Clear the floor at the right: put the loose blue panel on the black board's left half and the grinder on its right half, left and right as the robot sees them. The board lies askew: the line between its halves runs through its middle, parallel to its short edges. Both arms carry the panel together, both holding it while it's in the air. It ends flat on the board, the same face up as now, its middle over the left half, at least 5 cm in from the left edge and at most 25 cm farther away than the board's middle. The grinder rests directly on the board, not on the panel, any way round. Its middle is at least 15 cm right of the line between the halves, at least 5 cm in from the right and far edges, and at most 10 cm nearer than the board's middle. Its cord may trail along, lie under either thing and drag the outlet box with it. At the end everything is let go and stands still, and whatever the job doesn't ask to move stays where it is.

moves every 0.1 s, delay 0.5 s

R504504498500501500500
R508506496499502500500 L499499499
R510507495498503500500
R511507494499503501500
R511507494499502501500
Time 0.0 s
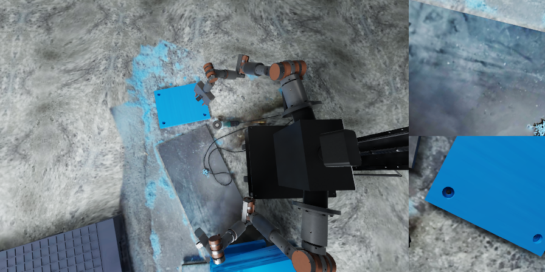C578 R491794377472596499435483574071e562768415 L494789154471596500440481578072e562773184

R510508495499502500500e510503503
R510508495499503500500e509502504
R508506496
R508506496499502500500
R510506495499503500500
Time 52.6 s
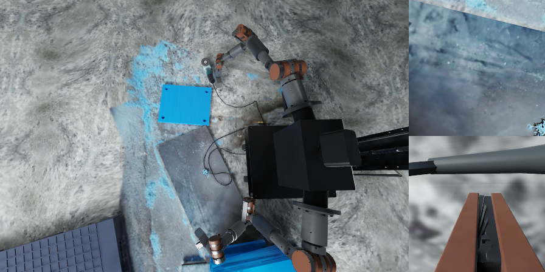C578 R527868448500600501475499597000e571731452 L494790154471596500440481578072e562773184

R500503500
R501503500
R500503500e504506499
R500503500
R501503501
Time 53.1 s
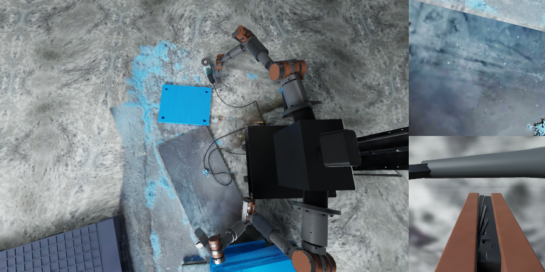C578 R527870448500600501475499597000e571733451 L494790154471596500440481578072e562773184

R501502500
R500502500
R500502501
R500502500
R500502500
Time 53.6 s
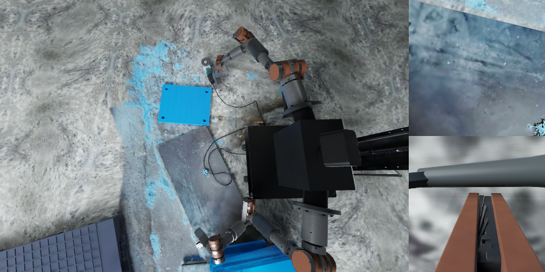C578 R527871448499600501475499597000e572735451 L494790154471596500440481578072e562773184

R501503500
R500503500
hold
hold
hold
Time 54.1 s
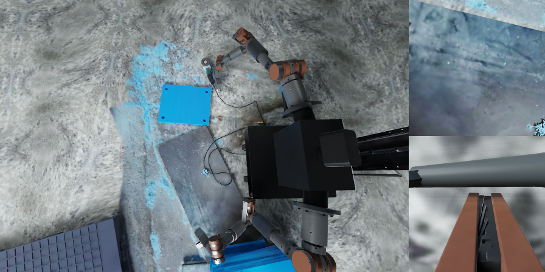C578 R527872448500600501475499597000e572736450 L494790154471596500440481578072e562773184

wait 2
R498500500
R495500499
R495501498
R495500498
R496500499
R496500499
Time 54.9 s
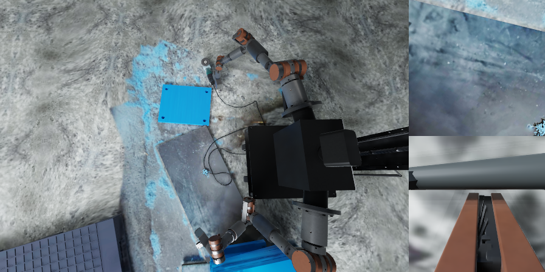C578 R527873449500600501475499597000e572737450 L494790154471596500440481578072e562773184

R496500498
R497500499
R498500499
R497500499
R497500499
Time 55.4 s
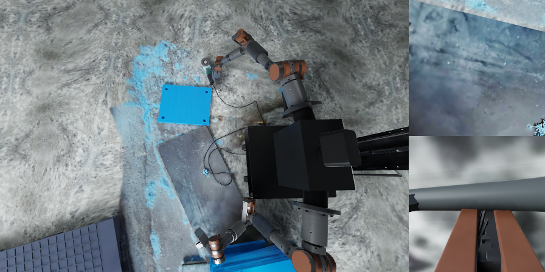C578 R525873448500600501475499597000e571738449 L494790154471596500440481578072e562773184

R497500499
R498500500
R498500500
R498500499
R497500499
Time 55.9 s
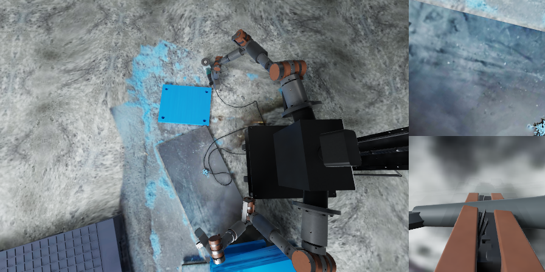C578 R523873447500600501475499597000e571739448 L494790154471596500440481578072e562773184

R497500499
R498500499
R498500500
R498500500
R497500499
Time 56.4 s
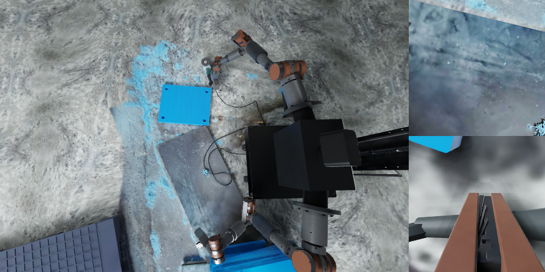C578 R522873447500600501475499597000e570739447 L494790154471596500440481578072e562773184

R498500499
hold
hold
hold
hold
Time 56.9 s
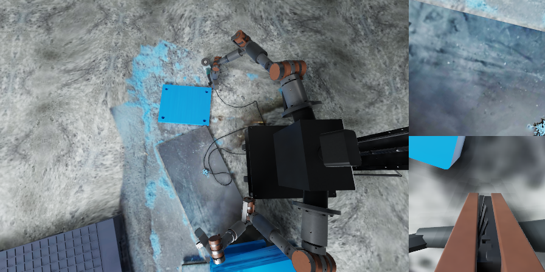C578 R521873447500600501475499597000e570740447 L494790154471596500440481578072e562773184

R506500501
R511500503
R514500504
R512500505
R511500506
R511500509
R511500511
R511500510
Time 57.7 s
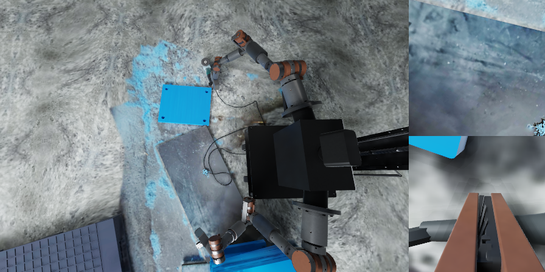C578 R523873447499600501475499597000e570739448 L494790154471596500440481578072e562773184

R507500506
R502500508
R500500512
R500501514
R500501514
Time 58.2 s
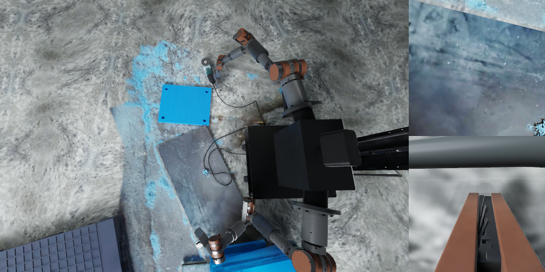C578 R529873451500600501475499597000e573737450 L494790154471596500440481578072e562773184

R500500513
R498500511
R497500510
R496500509
R496500509
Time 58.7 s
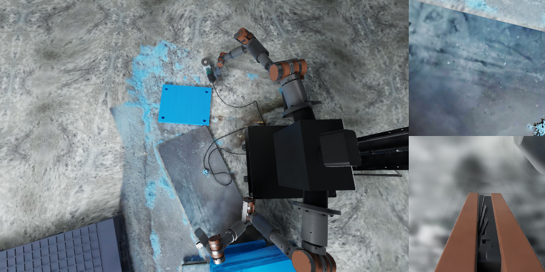C578 R529873457499600501474499597000e574737450 L494790154471596500440481578072e562773184

R497500508
R497500507
R497500506
R497500505
R499500503
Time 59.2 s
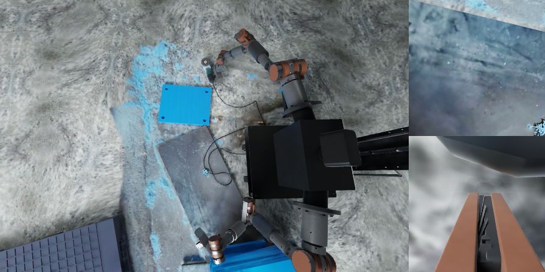C578 R529873464500600501475499597000e575739449 L494790154471596500440481578072e562773184

R498500500
R496500499
R495500499
R495500499
R497500499
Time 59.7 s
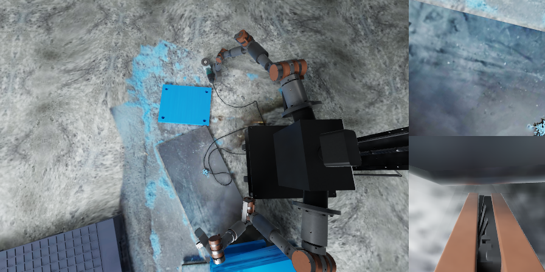C578 R527873467500600501475499597000e574741448 L494790154471596500440481578072e562773184

R498500499
R498500499
R497500499
R497500499
R497500499
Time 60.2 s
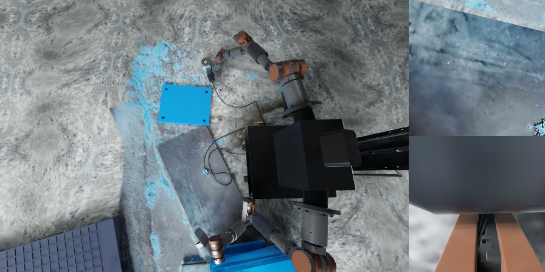C578 R526873466500600501475499597000e573742447 L494790154471596500440481578072e562773184

R497500499
R497500499
R497500499
R496500499
R496500499
